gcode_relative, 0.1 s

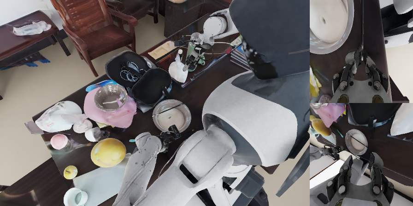R 365 -117 302, 11 44 -89, 15 -89 -42, 50. L 173 190 69, -4 -50 -87, -97 23 -9, 5. Camera 15 410 982, 38 -33 -87, -65 -76 0

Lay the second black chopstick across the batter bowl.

T2 G91 G1 X0.3 Y-0.1 Z14.2 A0.0 B0.0 C0.0 S0.0
